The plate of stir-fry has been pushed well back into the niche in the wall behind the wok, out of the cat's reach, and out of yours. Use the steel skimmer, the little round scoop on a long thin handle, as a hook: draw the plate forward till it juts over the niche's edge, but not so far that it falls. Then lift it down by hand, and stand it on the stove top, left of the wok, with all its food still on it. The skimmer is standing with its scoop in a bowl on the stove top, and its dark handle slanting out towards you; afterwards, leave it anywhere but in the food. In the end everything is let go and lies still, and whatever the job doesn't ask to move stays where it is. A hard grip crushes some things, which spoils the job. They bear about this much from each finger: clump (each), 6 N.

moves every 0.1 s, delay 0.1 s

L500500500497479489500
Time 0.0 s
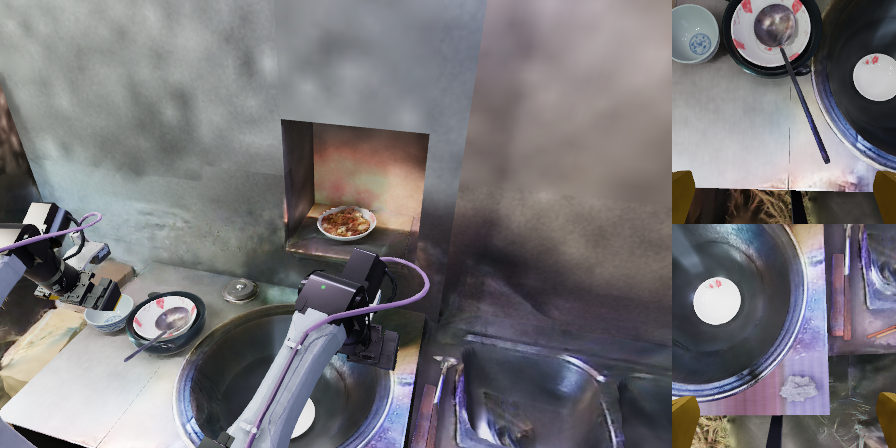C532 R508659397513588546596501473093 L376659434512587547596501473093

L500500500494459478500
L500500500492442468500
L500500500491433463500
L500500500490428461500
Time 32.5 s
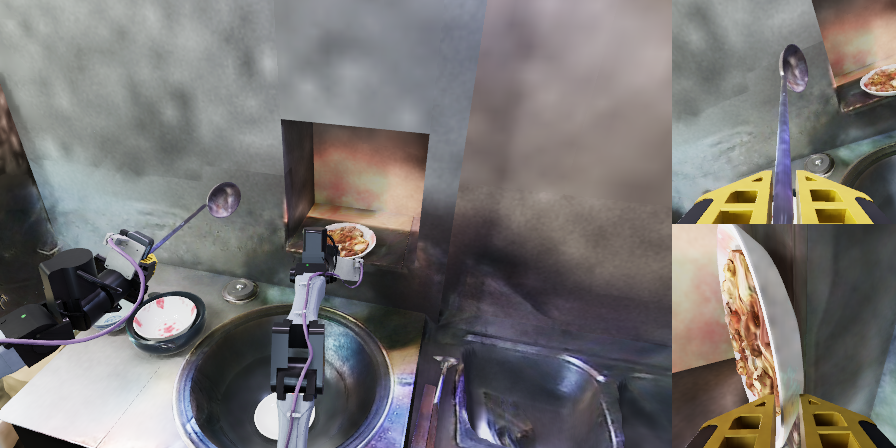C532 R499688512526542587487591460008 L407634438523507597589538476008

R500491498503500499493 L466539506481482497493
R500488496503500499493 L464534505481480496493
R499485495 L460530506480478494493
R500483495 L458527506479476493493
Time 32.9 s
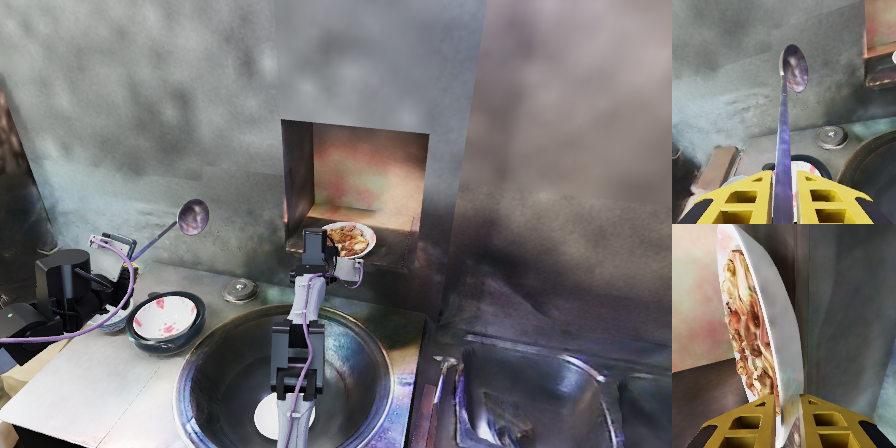C532 R499688513526540588488591461008 L396639438508518598595529487008

R500480495501500500493 L461530509478476493493
R501478495499501501493 L464535511476476493493
R500478495 L466540513474477493493
R500480497 L466541513473478493493
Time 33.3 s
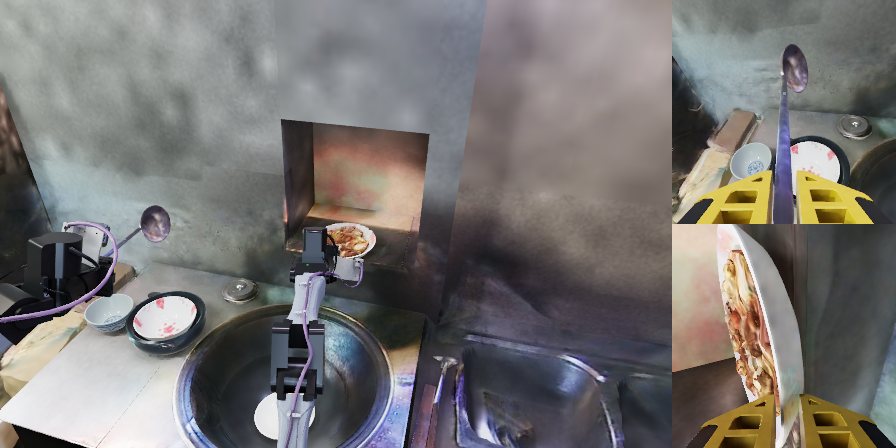C532 R499688512526543586488590459008 L383638439489530595598517506008

R501481499504501500493 L468540513474480492493
R501482500505501500493 L474539512475483492493
R501482500505501500493 L481538510477487493493
R501482500505501500493 L486537509479490495493
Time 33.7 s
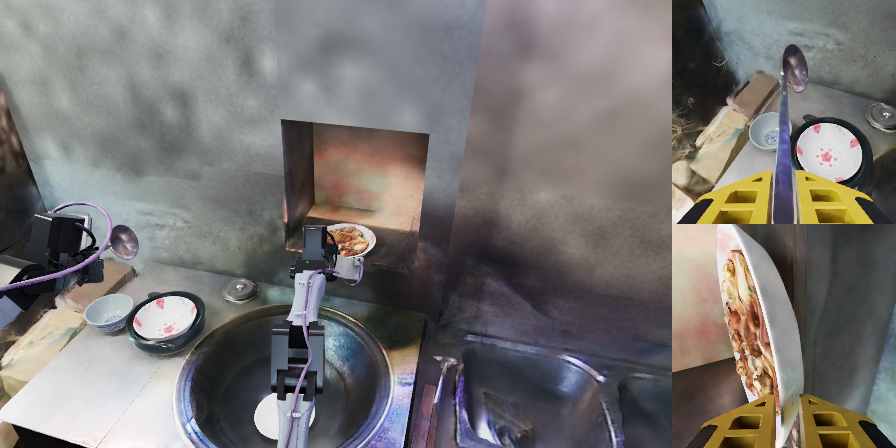C532 R499687511526544586487590457008 L372641443475545586597509524008

R501482500505501500493 L488536507480492496493
R501482500505501500493 L490534506482493497493
R501483500505501500493 L491532506483494497493
R501483500504501500493 L492532506484494498493
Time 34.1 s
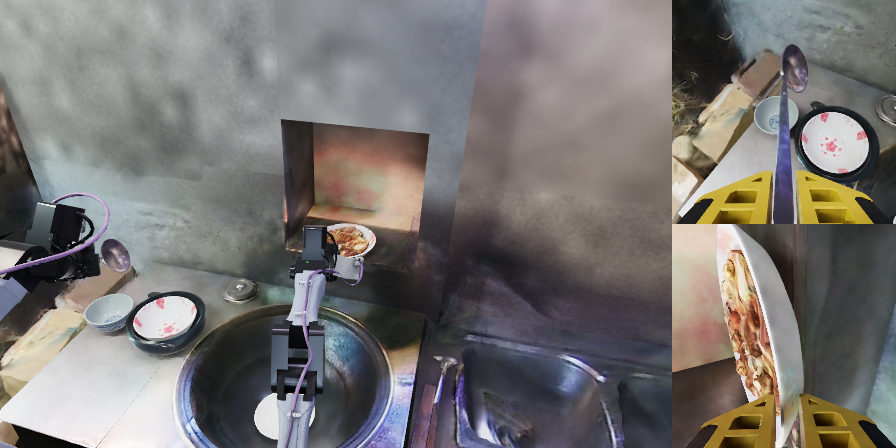C532 R499687511526544586487590457008 L369643445472554579595505530008

R501484500504500500493 L491531507484494498493
R501484500504500500493 L491531507484494499493
R501484500504500500493 L493530506485495499493
R500484500504500500493 L495529504486496500493
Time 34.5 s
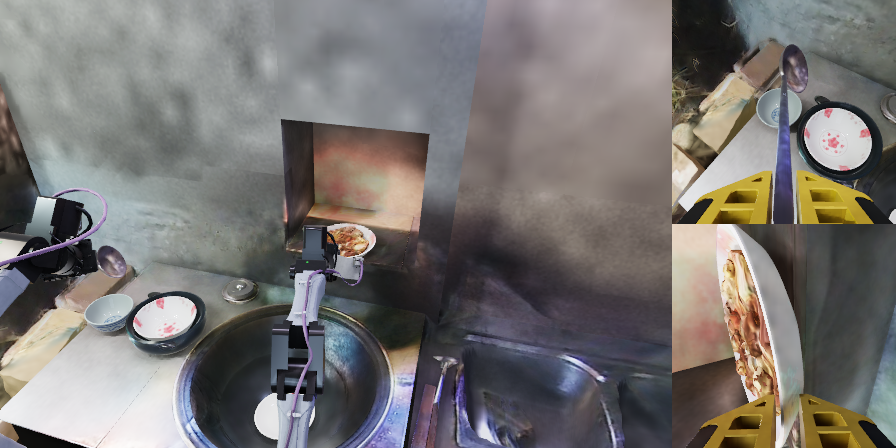C532 R499687511526544586487590457008 L366644446471559576594503534008

R500485500504500500493 L497528503487497501493
R500485500504500500493 L497527503488497501493
R501485500504500500493 L497527504488498502493
R500486500504500500493 L497527504489498502493
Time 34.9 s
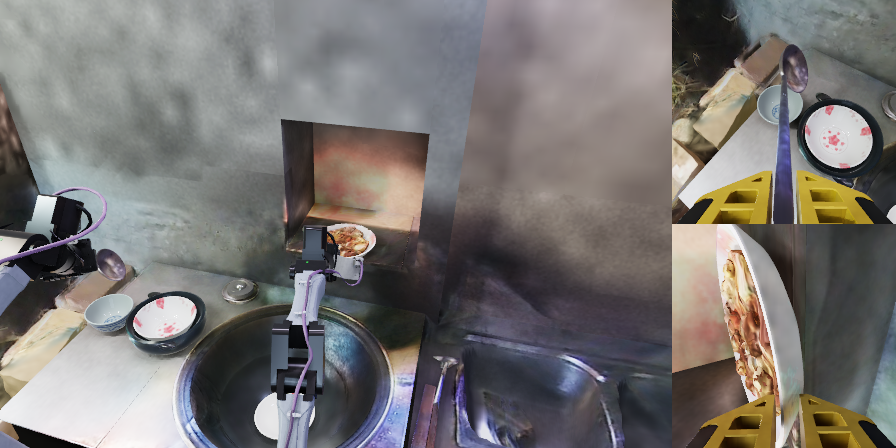C532 R499687511526544586487590458008 L366645446471560574594502535008

R500486501504500500493 L497524503490498502493
R500486501504500500493 L498517500493498501493
R500487502504500500493 L498511499496499501493
R500487502504500500493 L498507499
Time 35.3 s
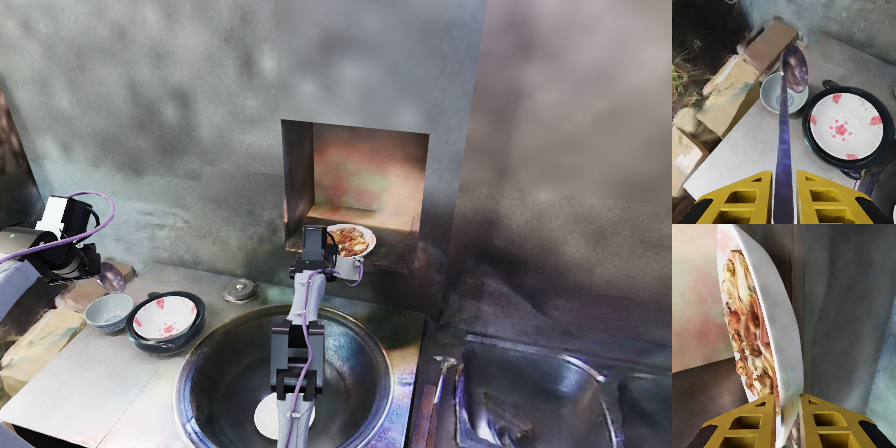C532 R499687511526545586487589457008 L366650448470566569593506536008

R500487502504500500493 L499505499
R500487502504500500493 L499505500
R500488502504500500493 L499503500
R500488502504500500493
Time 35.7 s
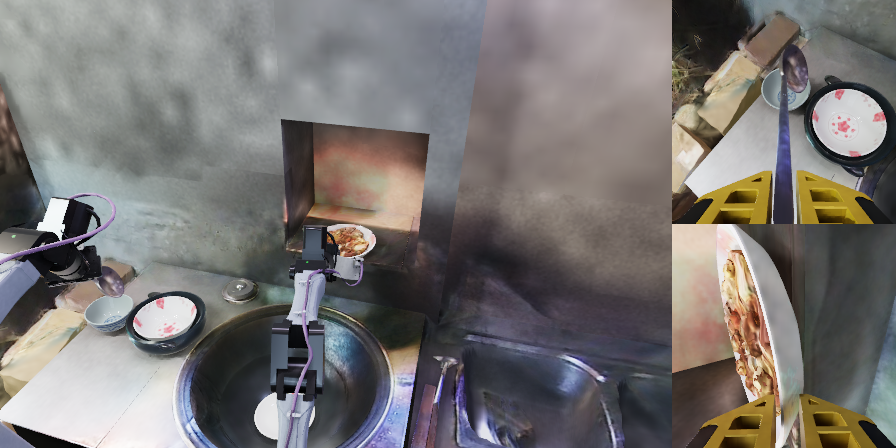C532 R499687511526545586487590457008 L366651447469567568593507536008

R500489502503500499493
R500492501
R500495501
R500497501
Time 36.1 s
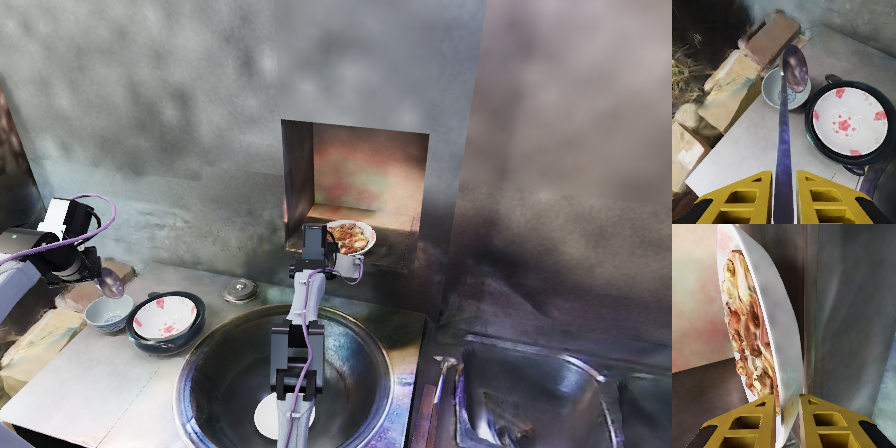C532 R499685511526542587487591460008 L366651447469567568593507536008

R500497500
R501498500
hold
hold
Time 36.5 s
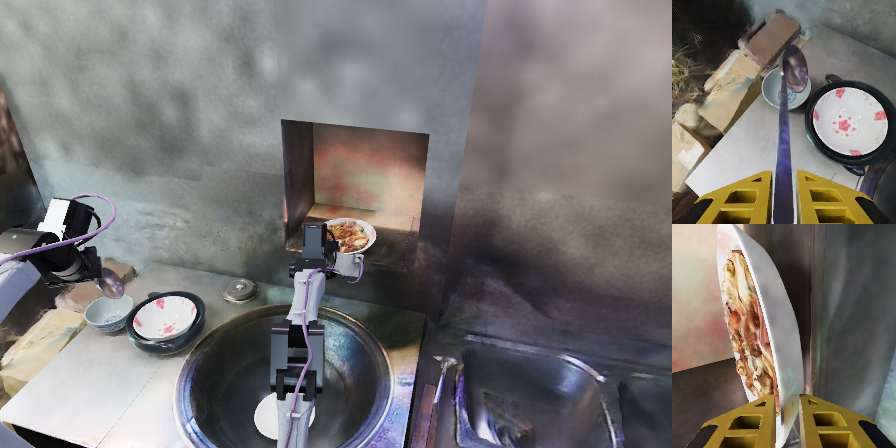C532 R499684511526541587487591461008 L365651447469567568593507536008

hold
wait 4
R499494497 L500499500507487486493
R499486495501500500493 L500499500513473472493
R498478490 L500499500519462460493
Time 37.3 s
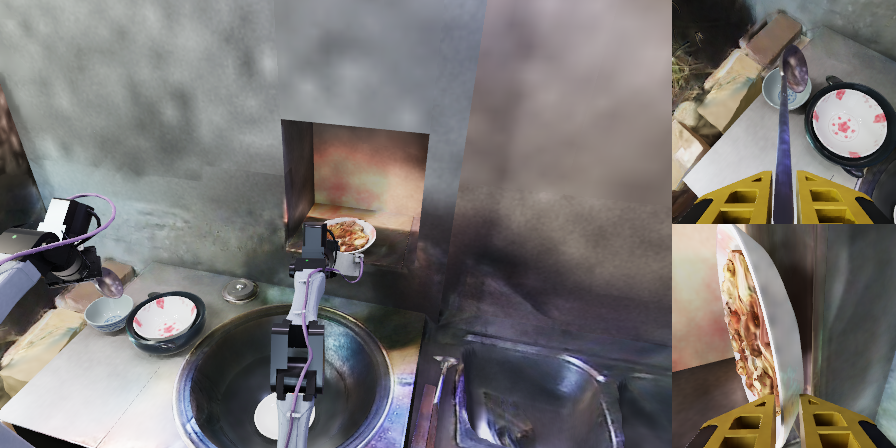C532 R499683511526541587487591461008 L365651447469567567591502541008

R497473486502501500493 L500499500522456454493
R494471478 L500499500523453451493
R492476473 L501499500524451449493
R488487468 L501499500524451449493
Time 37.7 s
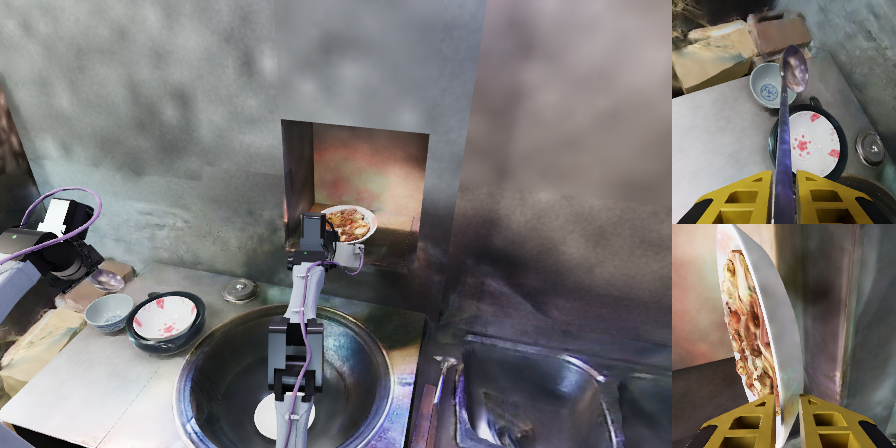C532 R499671507527537589488593465008 L365651447468567567561460569008

R484497465 L501499500524451449493
R486510475496499501493 L501499500518463462493
R484517476496498501493 L500514499512476476493
R482520475497498502493 L499529498507486487493
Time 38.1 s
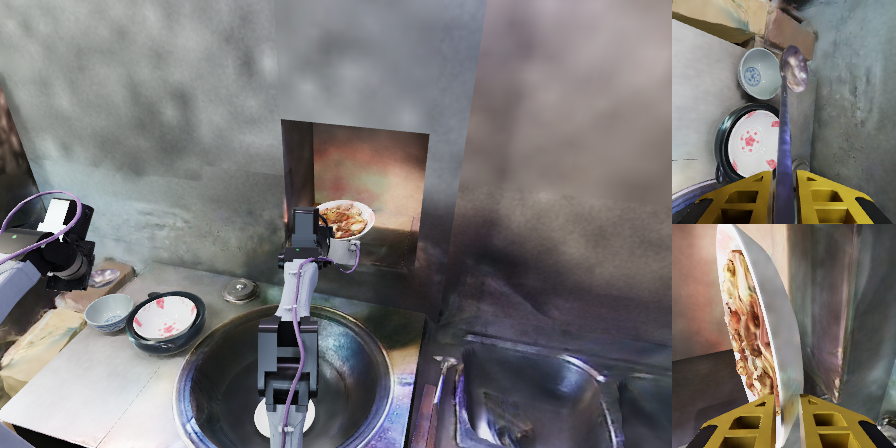C532 R495662496527536589489593465008 L365652447468567567507431572008

R482524473496498502493 L498533496504492493493
R478523470496497502493 L499526498505496495493
R476520470499496502493 L500517503507497497493
R476520471499496502493 L500513504508498497493
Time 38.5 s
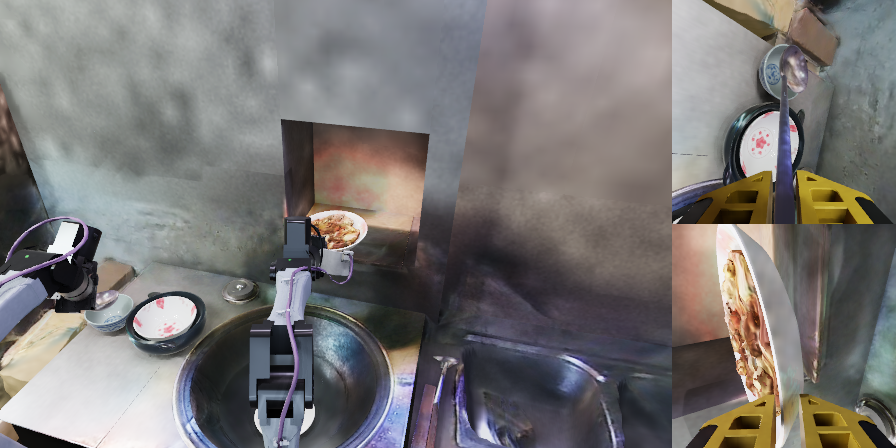C532 R490665486524540589490592462008 L364665445467570563496432573008

R475522471499495502493 L500512505506498498493
R474525472499494502493 L500512504506499498493
R474530472498494502493 L500511503505499498493
R472533471497493502493 L500510502505499499493
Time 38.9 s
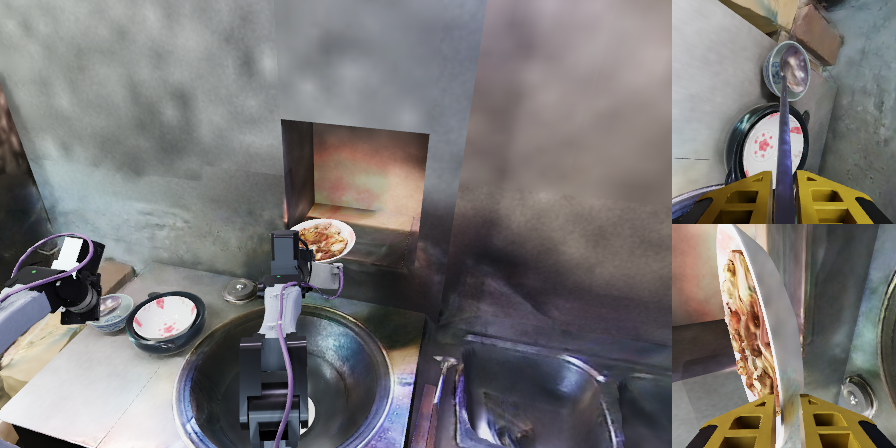C532 R483666475520539590492592462008 L364673446467569564495431572008

R470535472497492502493 L500508503505499499493
R470536472497492502493 L500507503505499499493
R468536472497491502493 L500505503504499499493
R467536473497491502493 L500504502504499499493
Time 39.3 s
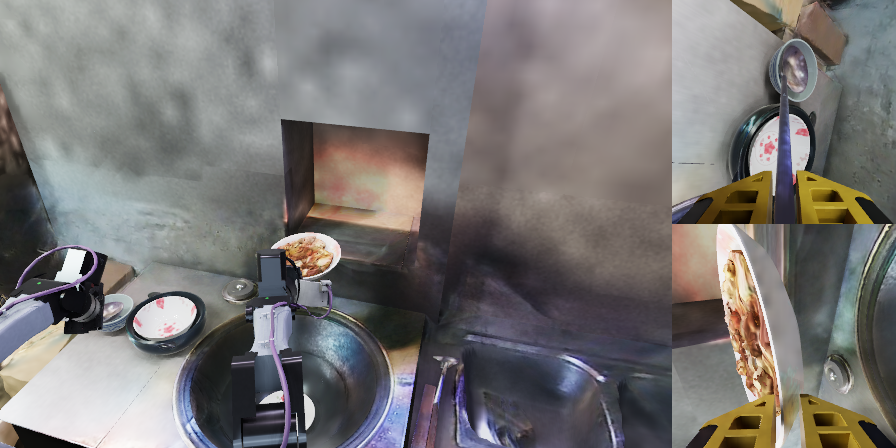C532 R475670465514539591494592461008 L364678446467569565495430571008

R467536473497491502493 L500504501503499499493
R466537473496490502493 L500504501503499499493
R466538472496490502493 L500504500503499499493
R466539473496490502493 L500504500503499499493
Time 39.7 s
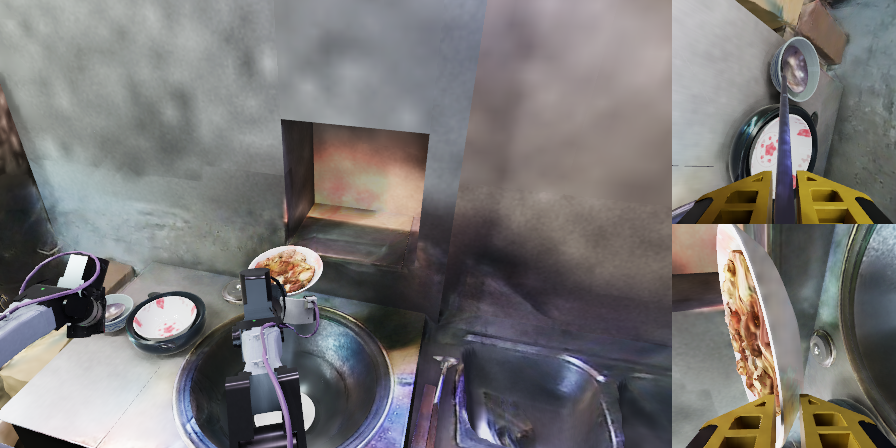C532 R465674455506539592498592461008 L364681446467568566495429571008

R465540472496489502493 L500504499
R464541472496489501493 L500503499
R465541472495489501493 L500503499
R465541472495489501493 L499503499
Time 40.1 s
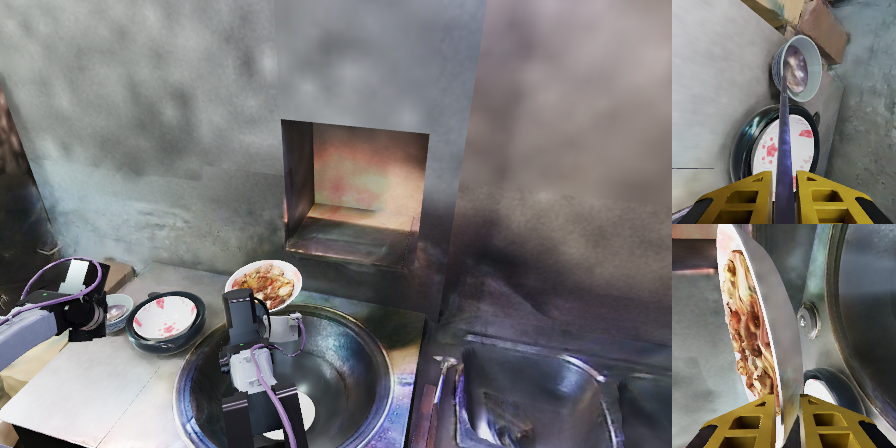C532 R455680446497539592502592461008 L364683447467567566495429570008

R465541473495489501493 L500502499
R466542473496490501493 L500503498
R466543472495490501493 L500502498
R466543472495490501493 L500502498
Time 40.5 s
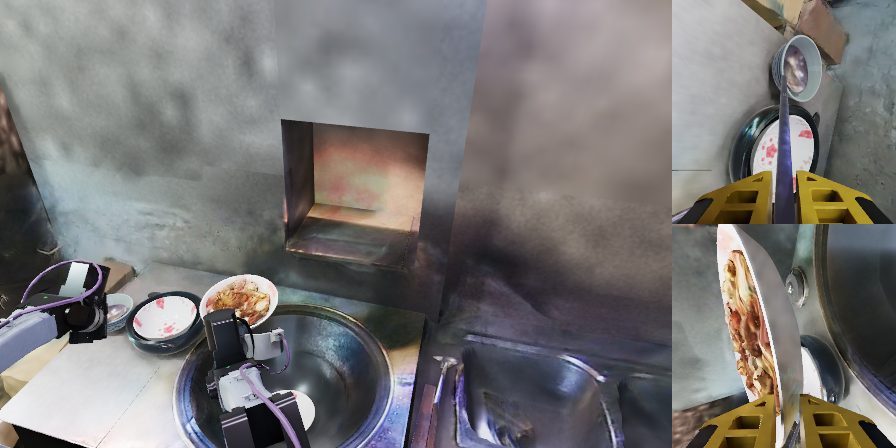C532 R444685437486539591506592462008 L364684447467566567495428569008

R468542472495491501493 L500501498
R468541473496491500493 L500501498500499499514
R468541474496491500493 L500501498500499499513
R469540475496491500493 L500501498499500499511
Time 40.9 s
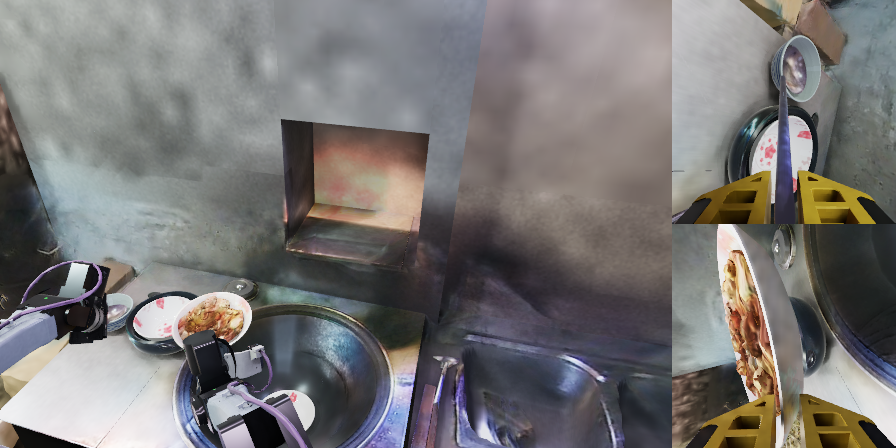C532 R432691429474539588511592462008 L364684447467565568494427568015

R468542477496492500493 L501505496497500499524
R467545478495492499493 L501506496497501499524
R467549479494492498493 L501506496497501499513
R466555481493491496493 L503499490496502500509
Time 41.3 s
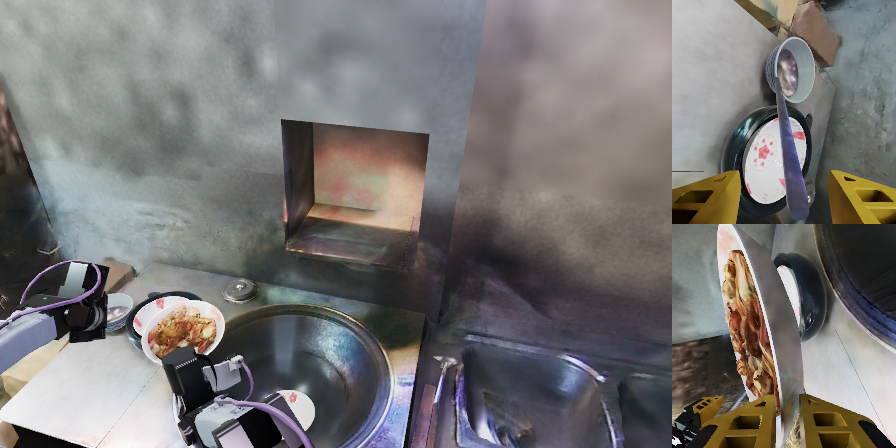C532 R420692422463535586512594467008 L364683447466564569493426566043

R466558482492490495493 L505492484496502500509
R468558484492491495493 L506487480496503500505
R466555487493490495493 L503477478497505501507
R462550490494489496493 L502470477497507502507
